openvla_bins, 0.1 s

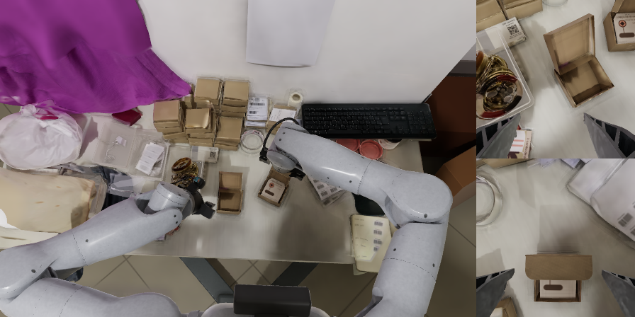R 133 32 1141, 7 26 96, 88 43 -18, 82. L -110 123 1095, 22 3 98, 85 49 -20, 60. Camera 1190, 1 -38 -93

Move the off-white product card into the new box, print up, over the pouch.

127 128 126 129 128 127 255 128 128 128 128 128 128 187
